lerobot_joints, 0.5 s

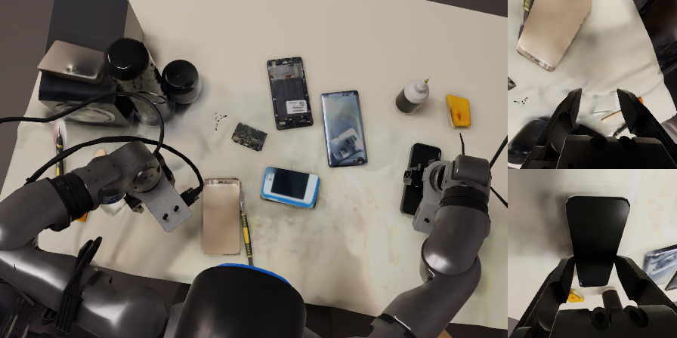R joints -81 -46 89 63 -84 -62 -17, 326 -253 28, 13 6 -99, 0 100 6, 53. L joints -89 93 -99 -26 -5 2 -66, 182 202 78, -16 -1 -99, -78 61 12, 52. Camera 102 9 965, 18 4 -98, 23 -97 0
{"right_j1.pos": -80.7, "right_j2.pos": -46.0, "right_j3.pos": 89.1, "right_j4.pos": 62.6, "right_j5.pos": -84.1, "right_j6.pos": -62.2, "right_j7.pos": -17.0, "right_grip.pos": 64, "left_j1.pos": -89.1, "left_j2.pos": 92.6, "left_j3.pos": -99.4, "left_j4.pos": -26.1, "left_j5.pos": -4.9, "left_j6.pos": 2.2, "left_j7.pos": -66.0, "left_grip.pos": 63}

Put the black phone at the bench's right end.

{"right_j1.pos": -79.2, "right_j2.pos": -42.8, "right_j3.pos": 91.9, "right_j4.pos": 69.1, "right_j5.pos": -87.9, "right_j6.pos": -59.4, "right_j7.pos": -21.1, "right_grip.pos": 79, "left_j1.pos": -88.4, "left_j2.pos": 59.1, "left_j3.pos": -90.7, "left_j4.pos": -39.6, "left_j5.pos": -6.5, "left_j6.pos": 26.5, "left_j7.pos": -68.3, "left_grip.pos": 64}
